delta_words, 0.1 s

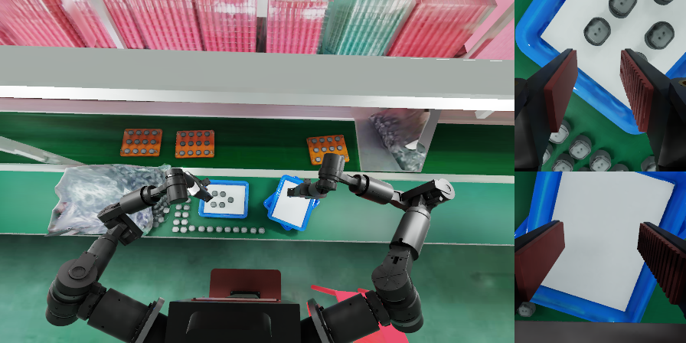R 196 1155 364, -8 97 22, 99 10 -8, 59. L -198 1215 389, 15 98 13, 61 1 -80, 34. Camera 1286, 2 93 38, 100 -2 0

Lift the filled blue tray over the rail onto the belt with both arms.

R left 64 near 7 tipaway 4 ccw 1 tipleft 1 close 8 L left 14 down 1 near 10 tipaway 1 ccw 15 tipright 5 open 1
